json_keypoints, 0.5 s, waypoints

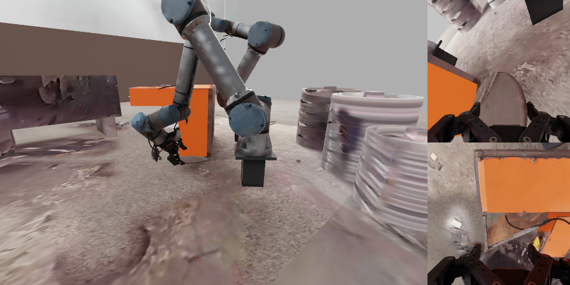R 371 -384 562, 47 1 -88, 0 100 1, 88. L 326 186 63, -49 -51 -71, -2 82 -57, 88. Camera 128 1172 453, 5 -95 -30, -100 -5 0
{"right": {"points": [314.4, -384.6, 667.2, 371.3, -437.5, 561.1, 371.4, -330.0, 562.0]}, "left": {"points": [384.5, 247.0, 148.2, 324.4, 230.7, 32.3, 327.1, 142.1, 93.4]}}

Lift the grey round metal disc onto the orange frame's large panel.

{"left": {"points": [385.3, 250.2, 150.0, 325.5, 227.6, 35.1, 327.9, 142.6, 101.0]}}
